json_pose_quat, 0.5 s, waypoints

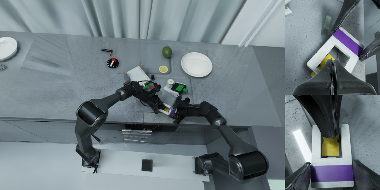R 238 -121 36, 26 53 -81, 91 -42 1, 53. L 259 -69 39, -12 -76 -64, -90 -18 39, 0. Camera -115 28 873, 47 2 -88, 6 -100 1
{"right": {"position": [0.238, -0.121, 0.036], "rotation": [0.163, -0.799, -0.515, -0.265], "gripper": 0.053}, "left": {"position": [0.259, -0.069, 0.039], "rotation": [0.384, 0.746, -0.512, 0.184], "gripper": 0.000}}

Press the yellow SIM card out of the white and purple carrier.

{"right": {"position": [0.218, -0.191, 0.047], "rotation": [0.137, -0.841, -0.452, -0.265], "gripper": 0.013}, "left": {"position": [0.259, -0.070, 0.044], "rotation": [0.385, 0.745, -0.513, 0.183]}}
